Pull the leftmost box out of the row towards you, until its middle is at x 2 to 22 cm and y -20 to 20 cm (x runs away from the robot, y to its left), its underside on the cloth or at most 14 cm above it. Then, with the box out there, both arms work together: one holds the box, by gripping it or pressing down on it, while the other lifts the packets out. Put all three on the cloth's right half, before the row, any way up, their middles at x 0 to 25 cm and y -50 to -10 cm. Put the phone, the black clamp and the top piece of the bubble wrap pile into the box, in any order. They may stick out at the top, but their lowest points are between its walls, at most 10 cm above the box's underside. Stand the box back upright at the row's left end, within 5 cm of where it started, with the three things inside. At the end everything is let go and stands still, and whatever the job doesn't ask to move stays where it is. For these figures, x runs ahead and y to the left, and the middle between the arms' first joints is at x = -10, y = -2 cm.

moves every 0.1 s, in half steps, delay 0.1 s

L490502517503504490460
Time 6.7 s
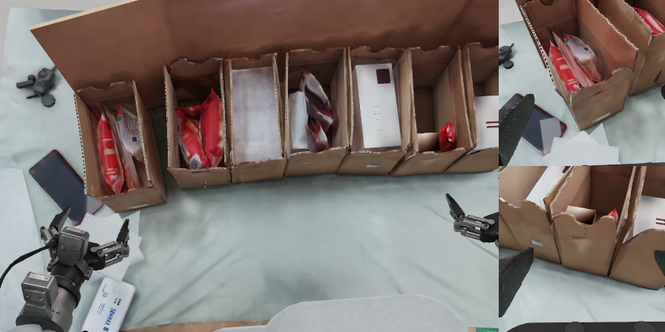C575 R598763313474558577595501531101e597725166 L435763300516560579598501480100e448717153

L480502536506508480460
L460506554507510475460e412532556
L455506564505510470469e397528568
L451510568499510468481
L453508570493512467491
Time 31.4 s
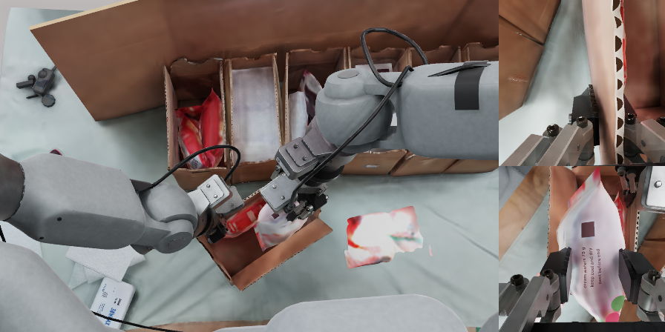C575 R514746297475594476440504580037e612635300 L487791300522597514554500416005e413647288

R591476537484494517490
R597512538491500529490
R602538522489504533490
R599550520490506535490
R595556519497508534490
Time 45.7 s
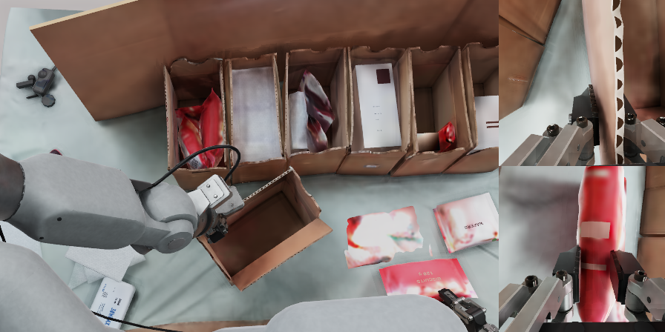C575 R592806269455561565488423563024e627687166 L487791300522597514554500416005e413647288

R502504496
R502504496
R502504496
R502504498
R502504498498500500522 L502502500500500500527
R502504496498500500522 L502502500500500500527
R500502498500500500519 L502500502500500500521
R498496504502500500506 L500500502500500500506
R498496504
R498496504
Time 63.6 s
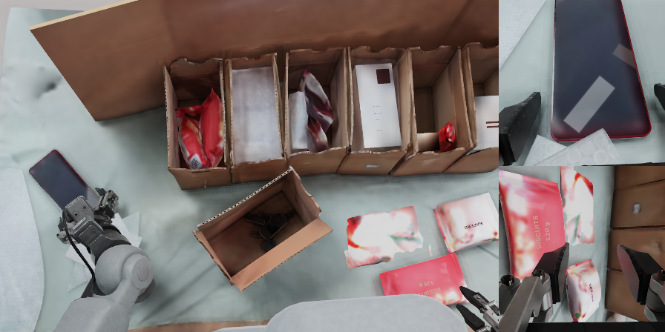C575 R596782264456561566491424565045e622663161 L408819313452571552574500567087e413733194

L500502502500500500460
L500502500500500500460
L500502500500502500460
L500502500500502500460
hold
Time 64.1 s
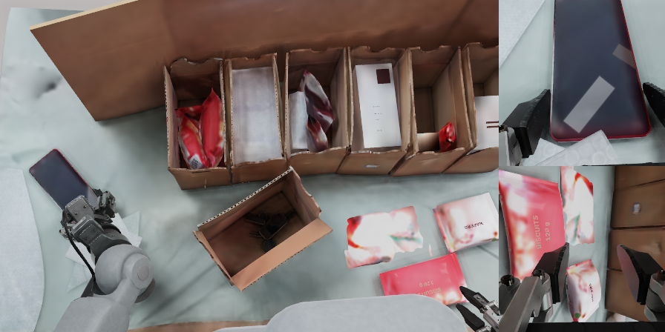C575 R596782264456561566491424565045e622663161 L408819314452571552574500567077e413733195

hold
hold
L491488507
L484474517
L484442519
L488414521
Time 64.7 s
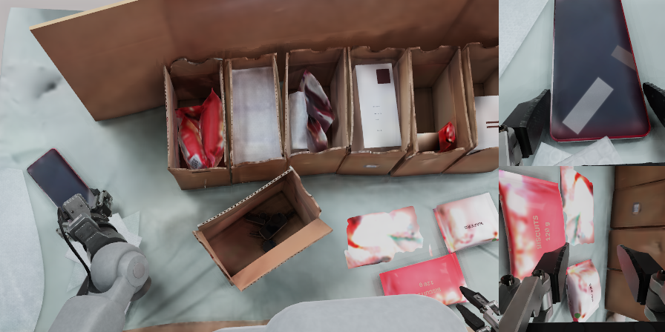C575 R596782264456561566491424565045e622663161 L406817314453572551574501567077e412732195

L516400520510510499490
L541400514514518499490e479458468
L565408510516526498490e480452462
L577414512519532496490
L579418512520536496490
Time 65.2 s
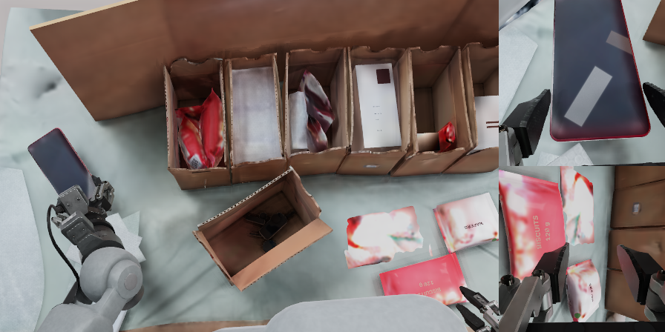C575 R596782264456561566491424565045e622663161 L414796317462567563583495556077e406722190

L579420510520536498490
L580424508518536498490e476440480
L584424506516536498490e477442486
L582428504512536497490
L584430504508538497490
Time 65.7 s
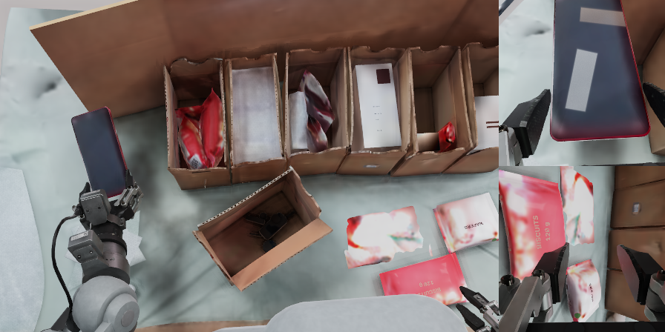C575 R596782264456561566491424565045e622663161 L435778319488557581596486525077e398706185

L582436504506538497490
L584440502502540498490e475446514
L583448498498540500490
L578448500498538500490
L577454498494538499490
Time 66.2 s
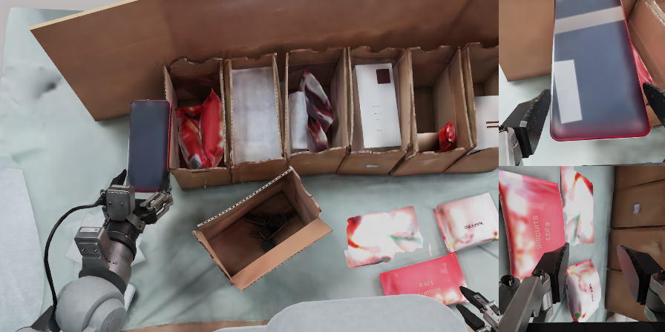C575 R596782264456561566491424565045e622663161 L456766319518557580598483490077e391691190

L575458495492538499490
L573460497490536501490
L571464497488536503490
L571462497490536503490
L567464495490536503490
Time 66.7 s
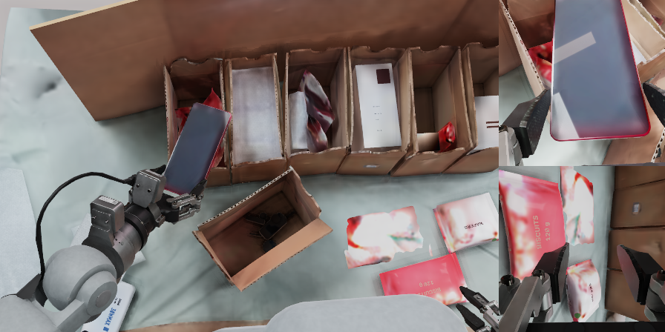C575 R596782264456561566491424565045e622663161 L474759315541566562590480461077e385683202

L563464488487536505490
L558466488487536507490
L554464483487536509490
L549466477487534511490
L540462466487532513490
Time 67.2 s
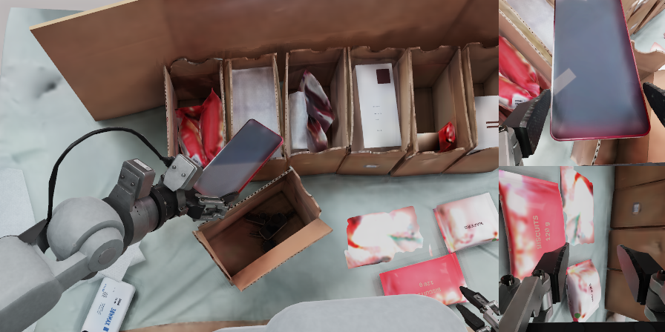C575 R596782264456561566491424565045e622663161 L489753309554576536575476438077e382667226

L533462453484530517490
L518460443486526523490e523408553
L505462430485524527490e536382542
L496482435487520531490
L493500449489516533490
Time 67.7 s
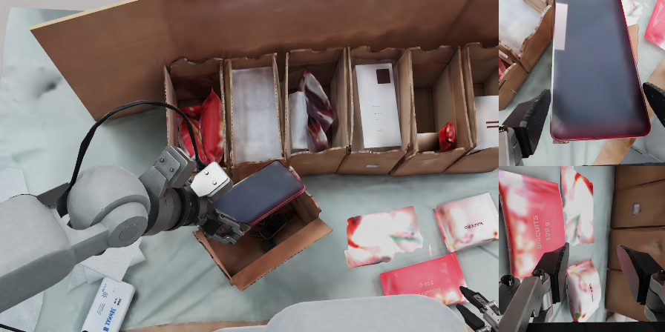C575 R596782264456561566491424565045e622663161 L494746294544589510564477427077e389644243

L494518461488514535490e602368590
L495530469490514535490e628372603
L492544483492514537490
L495552489492512537490
L499558494490510537490e682448612
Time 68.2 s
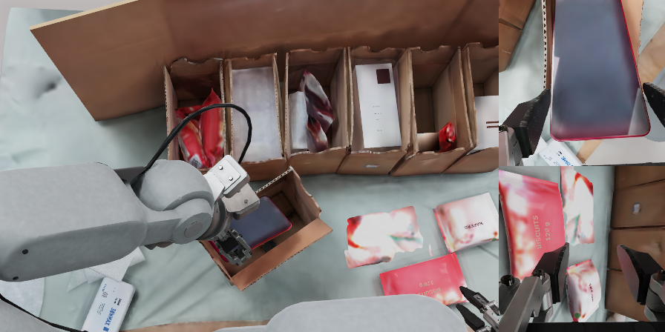C575 R596782264456561566491424565045e622663161 L491753286514599497562489422077e416617266

L501560494490510537490e691468601
L494568499492508535490
L498578498493508531490
L498580498496506518490
L498578498497504506490e505588569
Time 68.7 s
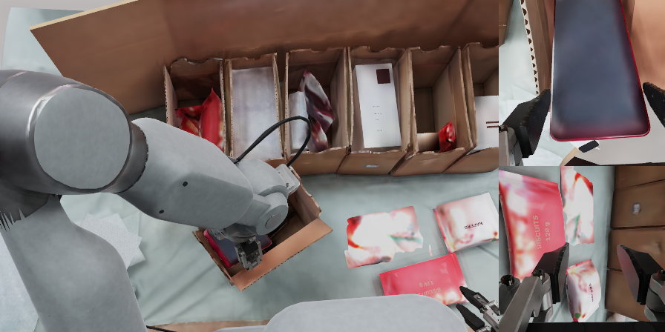C575 R596782264456561566491424565045e622663161 L490770285484598490558501418077e454617291

L490570495e468592559
L499564490
L501548494
L496534496e476552522
L498518498e473536513
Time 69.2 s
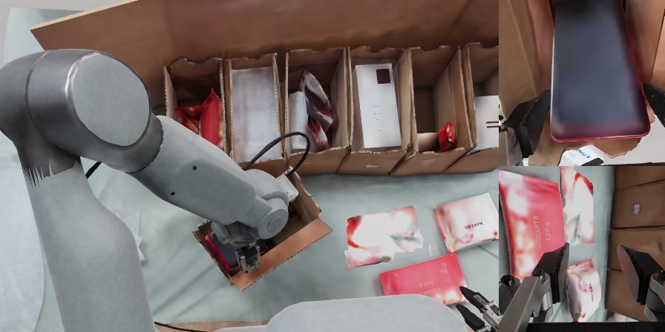C575 R596782264456561566491424565045e622663161 L489785285482598489557502418077e454633302

L505506494
L504500498
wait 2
L502502500
L500506500
L500510500
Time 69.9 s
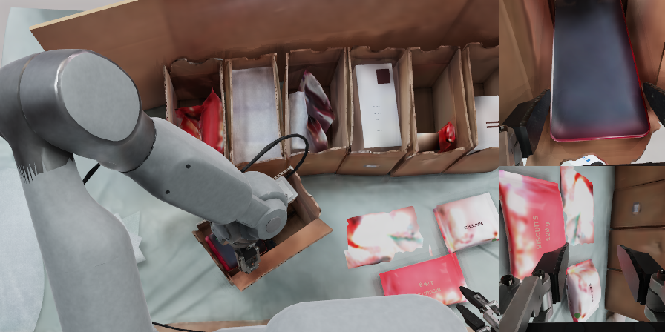C575 R596782264456561566491424565045e622663161 L489787284482598489557501418077e451638304

L500512500e481528508
L500512498e477530508
L503510494
L506506497500498498514
L508504499500498498507
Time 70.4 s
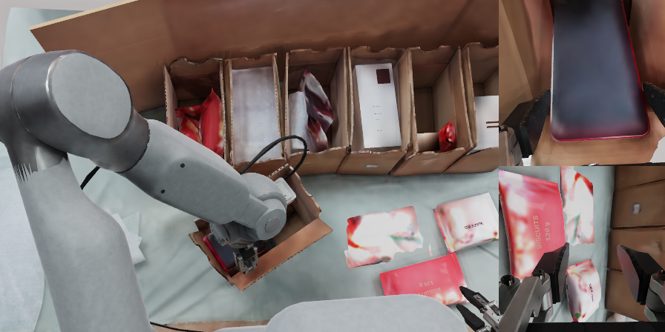C575 R596782264456561566491424565045e622663161 L488789285481598489557502418077e448642305

L506502499500500498505
hold
hold
hold
L500476498503500492500
L500452498507500487500
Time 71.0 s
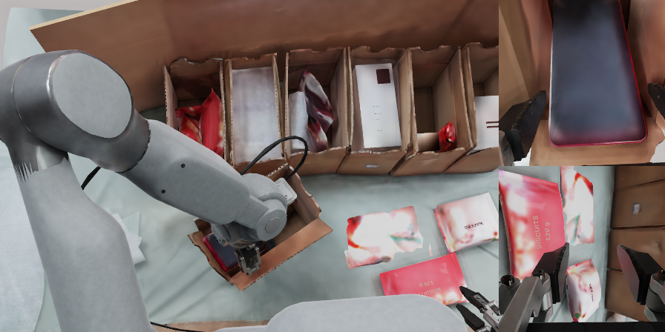C575 R596782264456561566491424565045e622663161 L489788285483598490557501418084e446641303

L498424500514500479500
L500410498516500476500
L482406496508500479500
L466408499502502484500e422410376
L431438507494494495460e449424390
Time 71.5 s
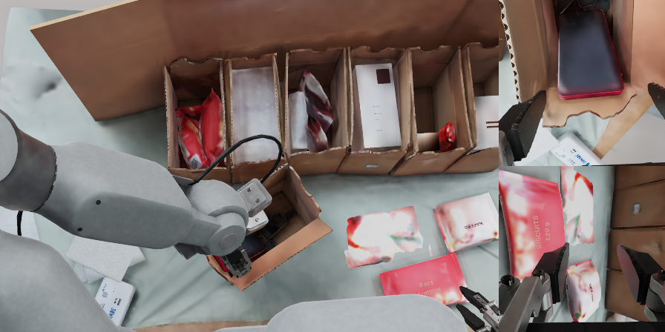C575 R596782264456561566491424565045e622663161 L488769284501600497557497418084e425628287

L398466512489490507460
L396518512493476507461
L409556509502464504480e479510488
L416580492504462500492e487520509
L415586490508466501500
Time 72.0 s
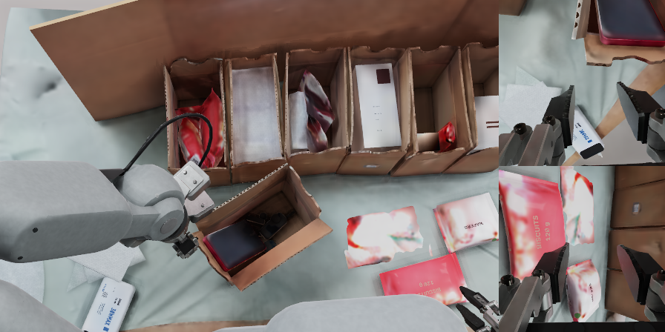C575 R596782264456561566491424565045e622663161 L467771286502600495570495429035e414622271

L417590484510468497500
L423590482513470495500
L423590482513470493500
L425590485515474493500
L431580487513478495500
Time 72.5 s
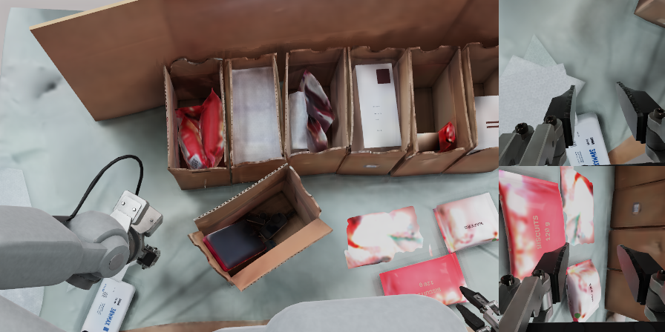C575 R596782264456561566491424565045e622663161 L448792285507599509586499449035e400637267

L439568484511480495500
L455548491508486497500e464550462
L467536491506490499500e473538467
L484518498504496500500
L490508497
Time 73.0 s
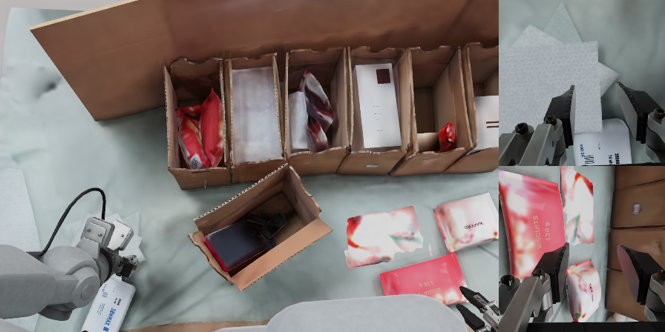C575 R596782264456561566491424565045e622663161 L438805283509598519592500460035e391650260

hold
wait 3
L500510500
L500520500
L498528500500502500500
L498530502
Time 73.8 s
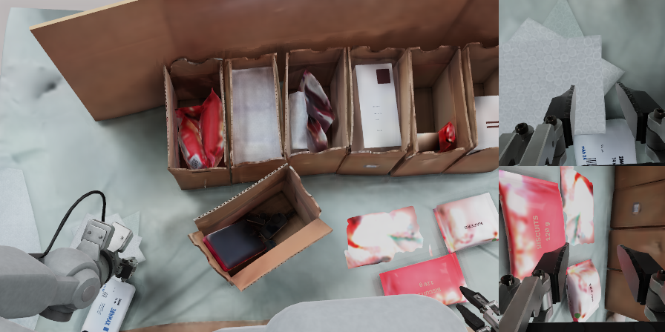C575 R596782264456561566491424565045e622663161 L437808283508598519591500460035e391653260

L498522500
L500514500
L500506502500500500465
L500504502500500500465
L500502500500500498477
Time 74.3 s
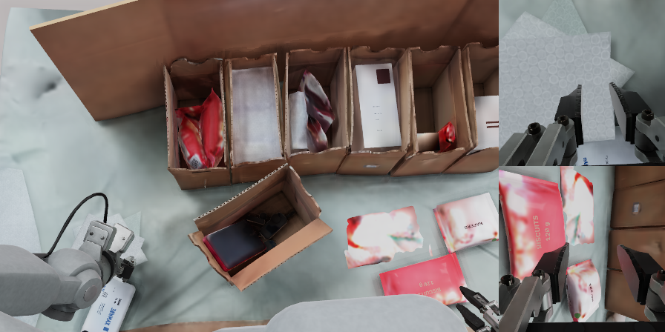C575 R596782264456561566491424565045e622663161 L437812283508598519591500459016e390657262

L498500498500500500492
L498500500500500500492
L498500500500500500492
hold
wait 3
L500466502
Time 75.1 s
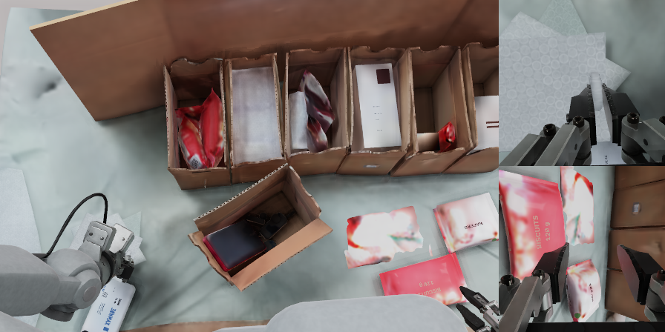C575 R596782264456561566491424565045e622663161 L437813283509598519591500459008e391655261

L500434502
L511404507500498498492
L513388509496498496492e523390450
L520382520497500494492e535384451
L521384530497500494492
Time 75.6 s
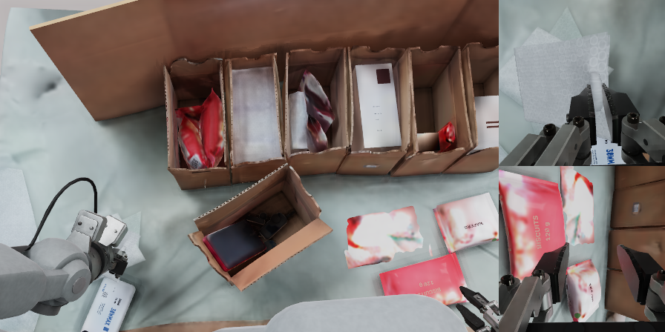C575 R596782264456561566491424565045e622663161 L438793284510598516591497460008e394637254

L529386533
L535390534500504502492
L549394531502508504492
L555396534505512507492e545436450
L559398532505512507492e549440453
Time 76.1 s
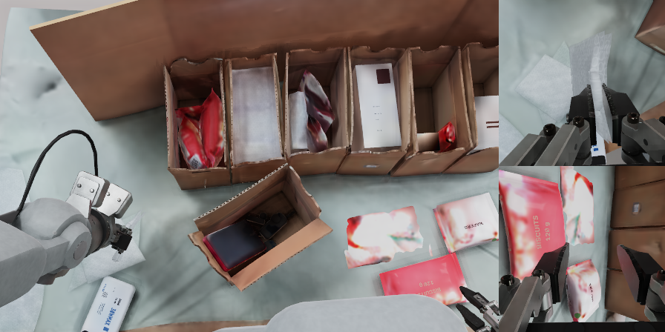C575 R596782264456561566491424565045e622663161 L446766291510599513591496458008e408613245

L561398532507512507492
L561402532507516509492
L563404530507516509492e590434465
L571410529507518507492e602436468
L574414525505522507492
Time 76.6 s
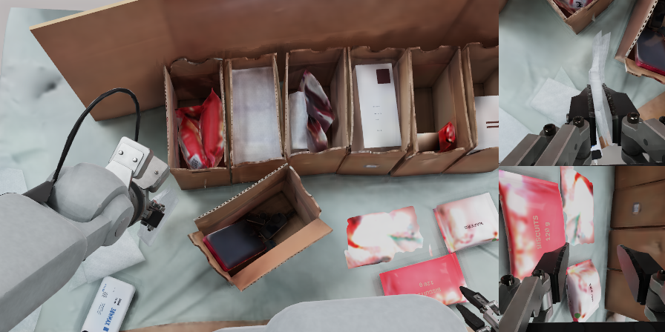C575 R596782264456561566491424565045e622663161 L461742298506599516586503449008e424598235

L588430523504526502492
L600444522504530498492e569470493
L608474505501536494492e561478518
L607498499501538490492
L609520491497534488492
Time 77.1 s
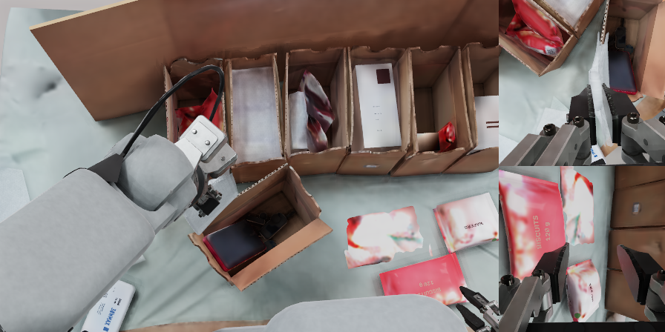C575 R596782264456561566491424565045e622663161 L485729301512598516570503428008e441591234

L612528489493530487492
L611538491489520491492
L609546497488508495492
L580566500490502497492e534538624
L556584500492500499492e505560631
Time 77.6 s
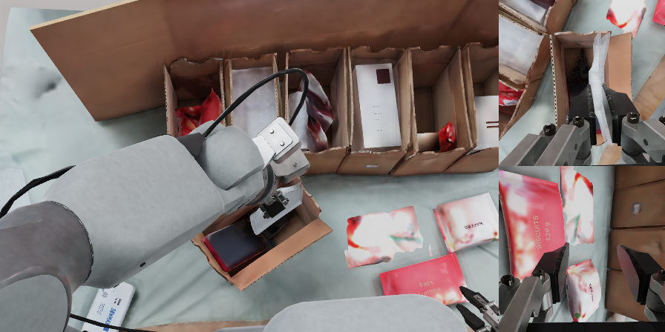C575 R596782264456561566491424565045e622663161 L511737301521597508557494418008e450594256

L531594491492500497492
L515596489
L501598490e480586603
L499598490e461604605
L508596485
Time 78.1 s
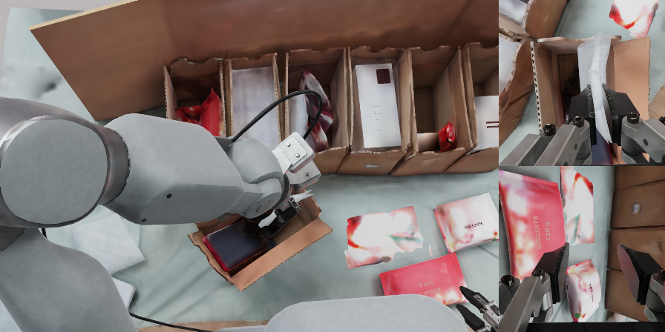C575 R596782264456561566491424565045e622663161 L516760302521597506557493418009e451610283

L507596487
L506574484e476592560
L508550479e457588544
L518526478
L514516481
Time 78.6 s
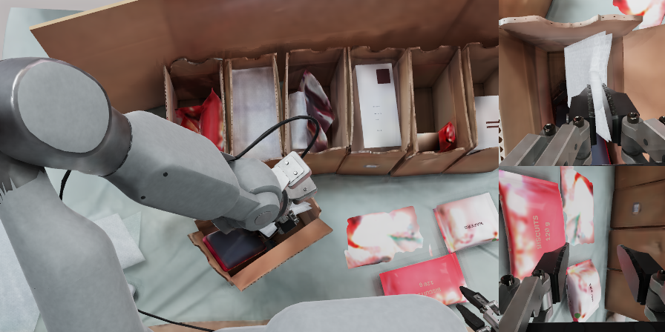C575 R596782264456561566491424565045e622663161 L517778299522597505557492418009e445631299

L507508491e481530510
L505504494e479524506
L505500494
L504500496
L502500496
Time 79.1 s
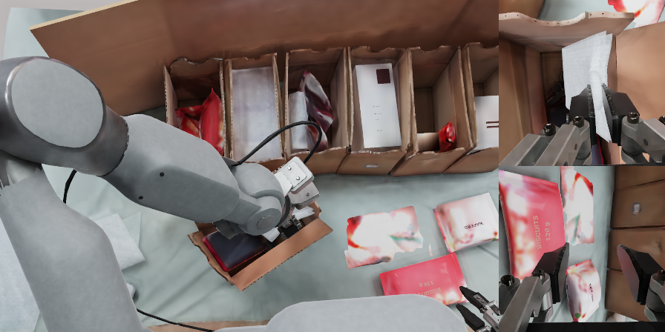C575 R596782264456561566491424565045e622663161 L518779298522597505557491418009e443635301

L502500496
hold
hold
hold
hold
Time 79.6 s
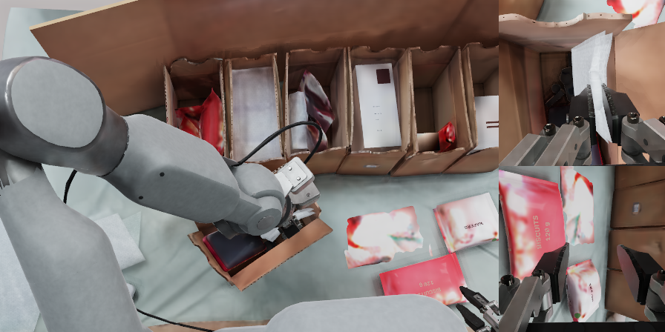C575 R596782264456561566491424565045e622663161 L518779298522597505557491418009e443635301

hold
hold
hold
hold
hold
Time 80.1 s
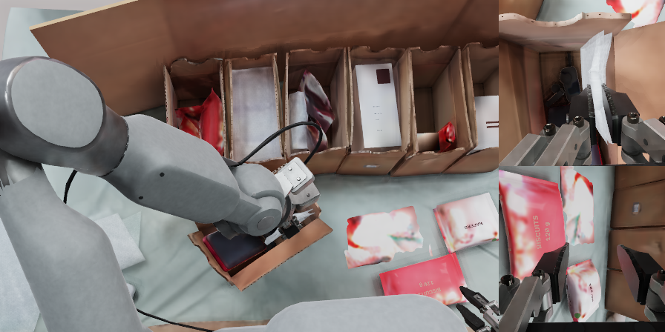C575 R596782264456561566491424565045e622663161 L518779298522597504557491418009e443635301

hold
hold
hold
hold
hold
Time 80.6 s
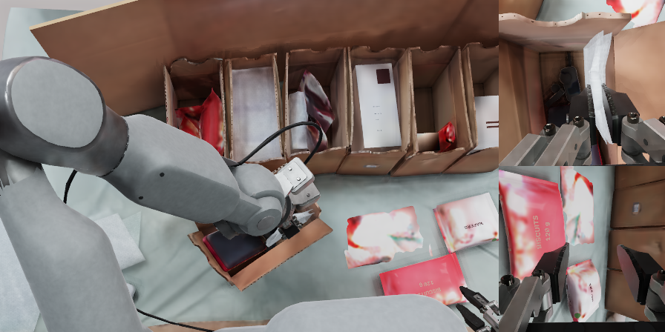C575 R596782264456561566491424565045e622663161 L518779297522597504557491418009e443635301

hold
hold
hold
hold
hold
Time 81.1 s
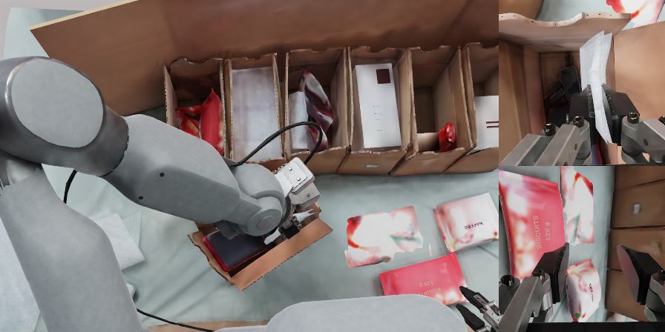C575 R596782264456561566491424565045e622663161 L518779297522597504557491418009e443635301

hold
hold
hold
hold
hold
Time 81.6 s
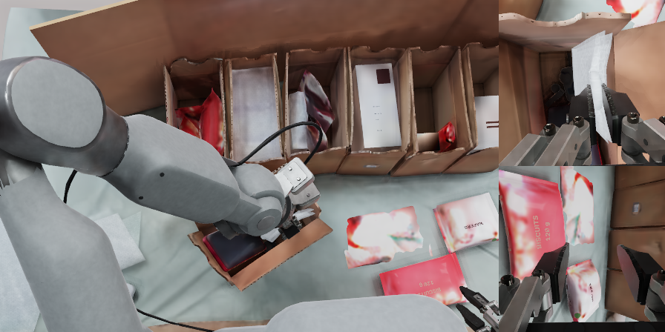C575 R596782264456561566491424565045e622663161 L518779297522597504557491418009e443635301

hold
hold
hold
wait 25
L500500500500500500518
L500500500500500500518
